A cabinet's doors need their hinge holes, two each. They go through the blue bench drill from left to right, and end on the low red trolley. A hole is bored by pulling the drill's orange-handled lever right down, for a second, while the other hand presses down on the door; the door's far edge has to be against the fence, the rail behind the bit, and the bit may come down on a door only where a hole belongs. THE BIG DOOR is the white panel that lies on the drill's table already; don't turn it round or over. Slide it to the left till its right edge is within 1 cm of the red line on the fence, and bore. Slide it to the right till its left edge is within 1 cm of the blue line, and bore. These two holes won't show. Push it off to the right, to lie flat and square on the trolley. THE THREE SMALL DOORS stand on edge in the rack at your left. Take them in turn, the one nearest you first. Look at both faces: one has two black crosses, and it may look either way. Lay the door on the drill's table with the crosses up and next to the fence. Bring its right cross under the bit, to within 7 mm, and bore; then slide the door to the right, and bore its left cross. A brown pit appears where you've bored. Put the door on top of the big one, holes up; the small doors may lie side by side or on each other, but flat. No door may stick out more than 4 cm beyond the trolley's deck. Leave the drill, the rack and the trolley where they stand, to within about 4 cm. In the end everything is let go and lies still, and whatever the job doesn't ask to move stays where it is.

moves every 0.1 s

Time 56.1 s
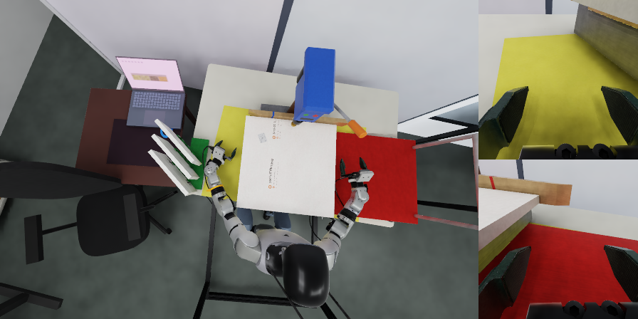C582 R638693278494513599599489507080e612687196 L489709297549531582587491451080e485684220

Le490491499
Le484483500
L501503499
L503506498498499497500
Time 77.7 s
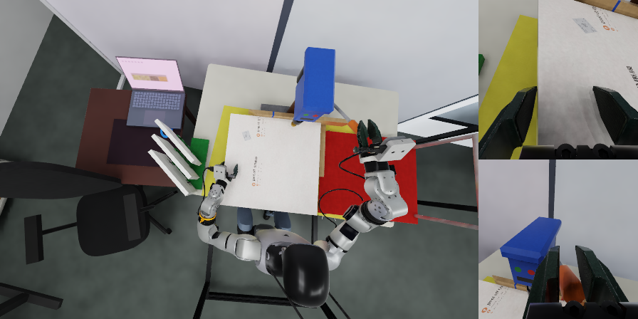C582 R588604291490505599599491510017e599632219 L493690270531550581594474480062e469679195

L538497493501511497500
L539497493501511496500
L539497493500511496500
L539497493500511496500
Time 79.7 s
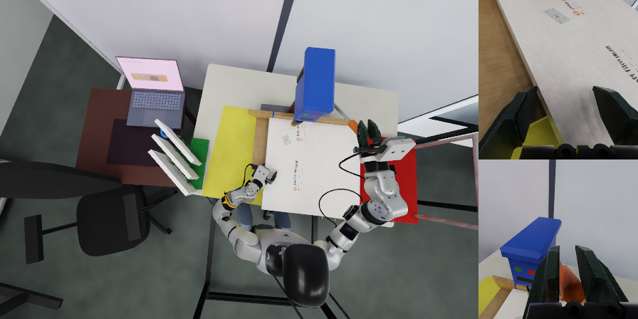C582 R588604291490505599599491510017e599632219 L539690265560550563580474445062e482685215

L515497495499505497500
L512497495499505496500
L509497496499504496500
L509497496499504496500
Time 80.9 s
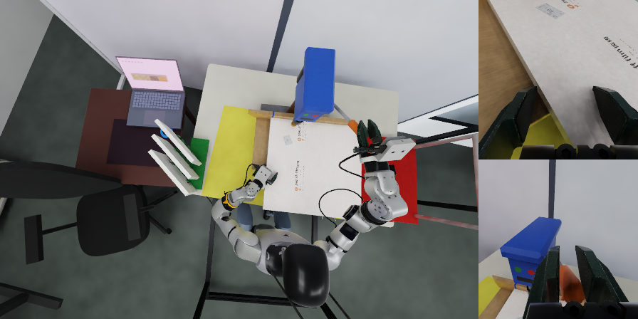C582 R588604291490505599599491510017e599632219 L540691264562550560576479438061e481684215

L496512495501504506500
L497511495499503505500
L497511496498502505500
L497512496497501504500
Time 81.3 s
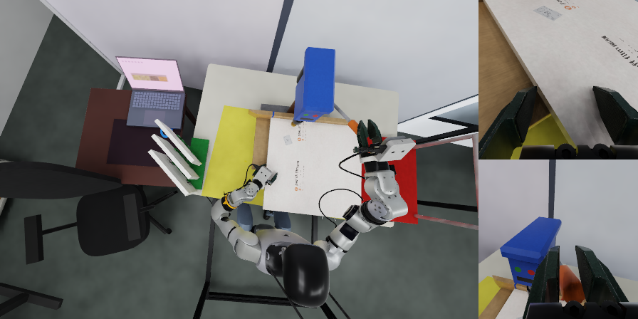C582 R588604291490505599599491510017e600633219 L540691264563549560575482436062e480684215

L497512496497501504500
L497511496497501504500
L497512496497501504500
L497512496497501504500
L497511496497501504500
L497512496497501504500
L497512496497501504500
L497511496497501504500
L497511496497501504500
L497512496497501504500
R502506500 L495516495496501505500
R503511500 L494520494495501506500
R502523494 L492526493494500508500
R499531487 L490531493492500510500
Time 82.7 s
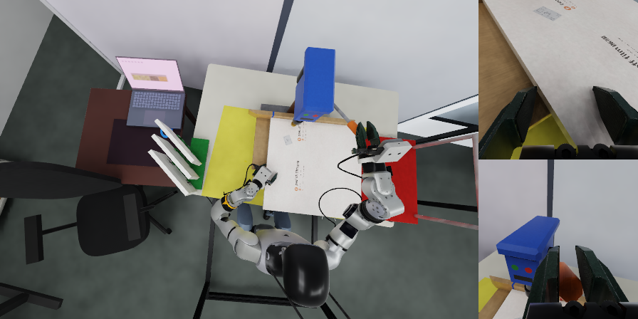C582 R589607290491502600599491509017e602638220 L540691264563549560575482436062e480684214

R498540483 L490531492492500510500
R498545483497499499500 L491531492492500510500
R497543484497499499500 L491531492492500510500
R498543487 L491531492492500510500
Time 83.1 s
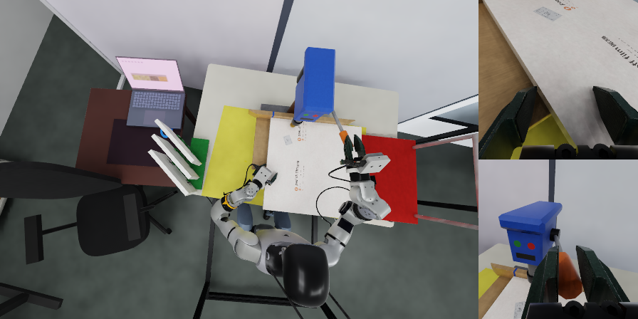C582 R588619285491503600599491509018e607651221 L540691264563549560575482436062e480684214

R498543490 L491531491492500510500
R498538492e512531488 L491531492492500510500
R499536495e511530485 L491531492492500510500
R499539497 L491531491492500510500
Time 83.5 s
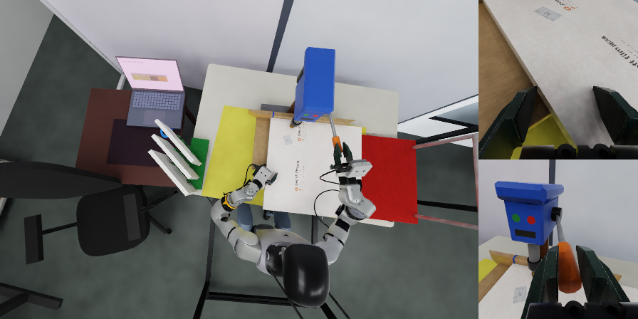C582 R588635282491504600599491509019e610663217 L540691264563549560575482436062e480684214

R499531499 L491531491492500510500
R499524500 L491530491492500510500
R499523502 L491530492492500510500
R499525503 L491531491492500510500
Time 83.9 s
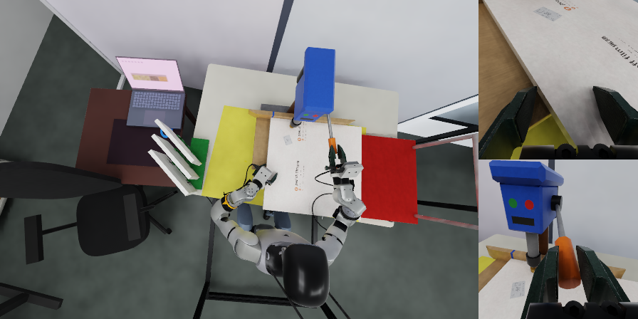C582 R588642283491502600599491509019e611670214 L540691264563549560575482436062e480684214

R499523504 L491531491492500510500
R499521505 L491530491492500510500
R499521505 L491530492492501510500
R499519505 L491530491492501510500
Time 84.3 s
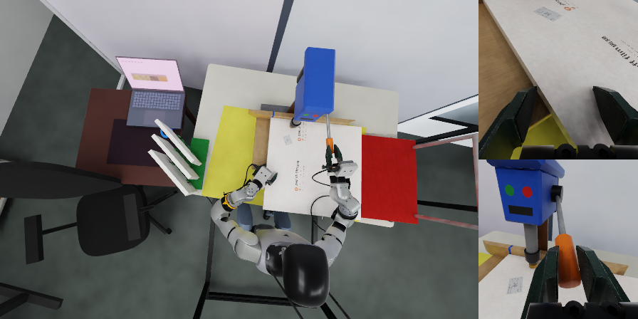C582 R588647284491503600599490509019e611673212 L540691264563548560575482436062e480684214

R499517504 L491531491492500510500
R500513503 L491531491492500510500
R500512502 L491530491492500510500
R499512501497499500500 L491530492492500510500
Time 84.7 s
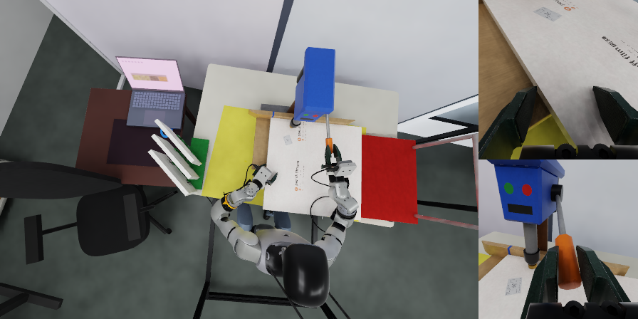C582 R588648284491501600599490509019e611674211 L540691264563548561575482436062e480684214

R499512501496499500500 L491530491492500510500
R499512501496499500500 L491531491491500510500
R499512501496499500500 L491531491491500510500
R499512501496499499500 L491531491491501510500
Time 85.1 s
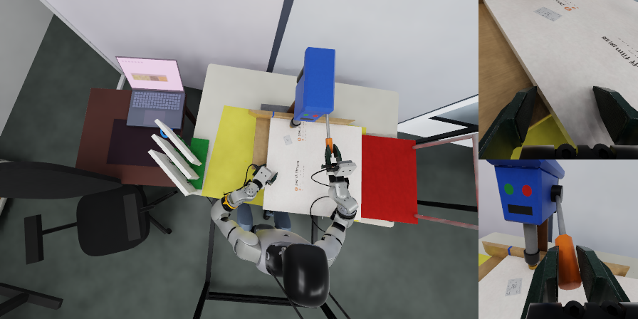C582 R588648284491501600599490509019e611675211 L540691264563549561575482436062e480684214

R499512501496499499500 L491531491492501509500
R499512501496499500500 L491531491492501509500
R499512501496499500500 L491530491492501509500
R499511501496499500500 L491530491491500510500
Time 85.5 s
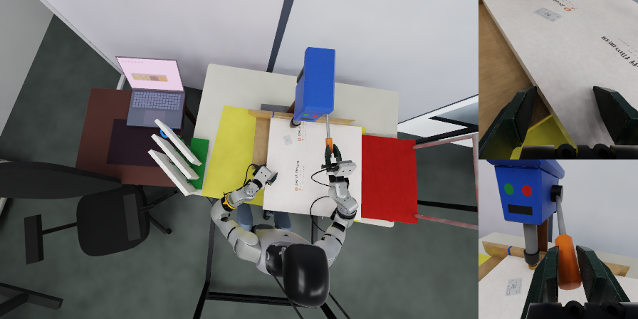C582 R588648284491501600599490509019e611674211 L540691264563548561575483436062e480684214

R499510501496499500500 L491530491491500510500
R499499497496499500500 L491531491491500510500
R498489494496499499500 L491531491491501510500
R499476493497499500500 L491531491491501510500
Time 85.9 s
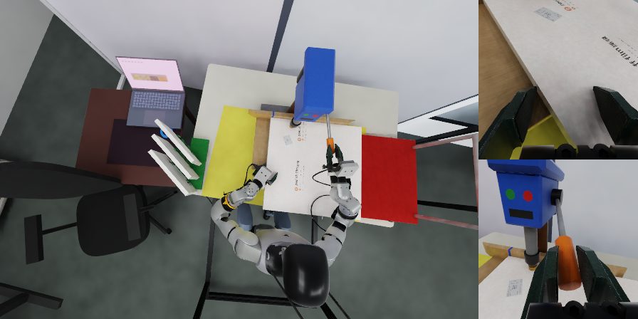C582 R588645284492502600599490508019e611673213 L540691264563548561575482436062e480684214

R499470494497499500500 L490531491491500509500
R499473496496499500500 L490531491492500509500
R500474500495499500500 L492527491492501509500
R500473504496498500500 L493525492493501508500
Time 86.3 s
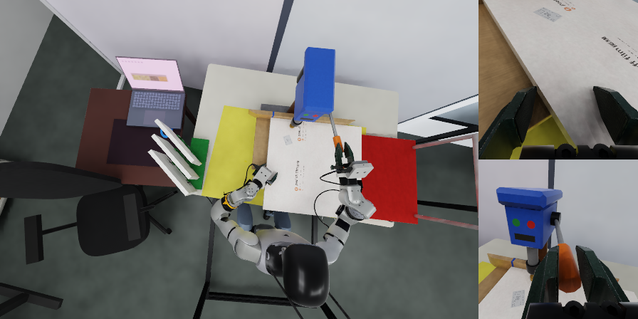C582 R588629282492501600599489508018e610660218 L540691264563548561575482436062e480684214

R500472506496499501500 L493524492493501508500
R501474510496499501500 L495517493495501505500
R501472513496499500500 L498510495497501503500
R501474514496499500500 L500505496498501502500
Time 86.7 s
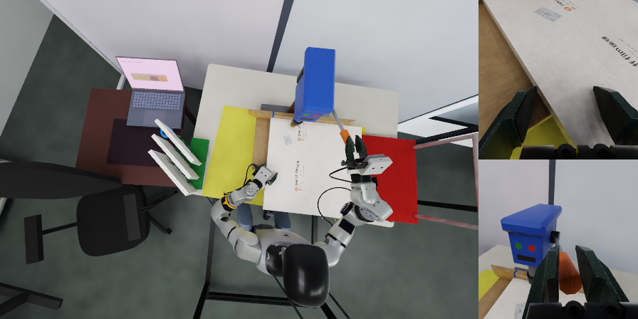C582 R588617284491502600599490509018e607649220 L540691264563548561575482436062e480684214

R502487511496499500500 L499506496498501502500
R502492511497500500500 L497505499497500500500
R502492511 L496503501496499499500
R502491511 L495502503496499498500
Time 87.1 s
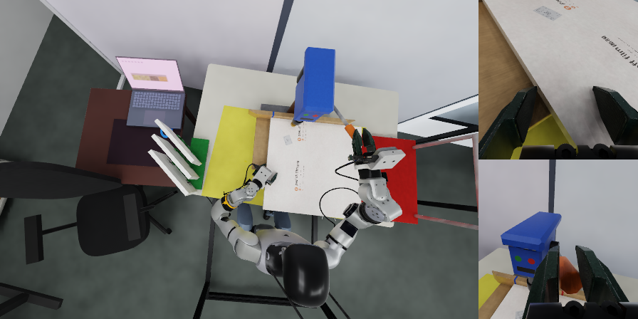C582 R588609287491503600599490510017e604640220 L540691264564549559574481436061e480684215

R502493509 L495501504496498498500
R502495508 L495500504498498498500
R502496507 L495499505498497498500
R501499505 L496499505499497499500
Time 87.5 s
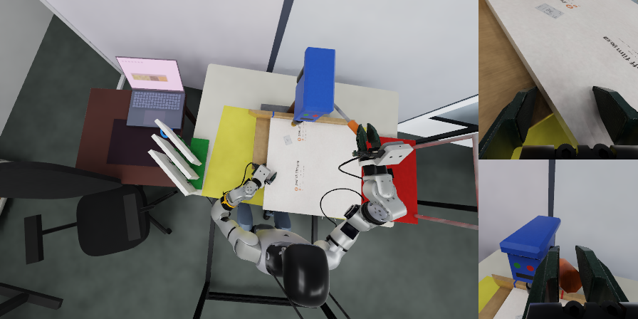C582 R589606289491503599599491510017e602636219 L539691265564550558574478437061e480684215

R501499504 L495498505499497498500
R501498504 L495496507499497497500
R501495505 L495494508498497496500
R502494505 L495494507498497495500
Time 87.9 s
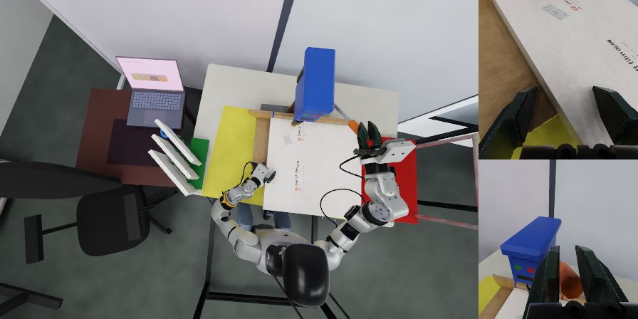C582 R588604290490504599599491510017e601633219 L538691266564550559575474439061e480684215

R503497504 L497495506499498496500
R503500502 L498496504500498498500
R502501501 L498498503
L498497502
